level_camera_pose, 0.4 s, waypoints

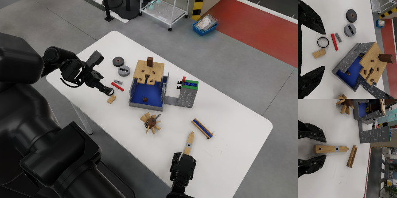R 165 965 333, 28 58 77, 93 1 -36, 43. L -214 873 684, 47 82 33, 57 0 -82, 95. Camera 976, -1 83 56, 100 1 0
R541741333528558577593501464043 L446718421547582533557500418095

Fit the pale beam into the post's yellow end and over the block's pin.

R542741333529557577593501465000
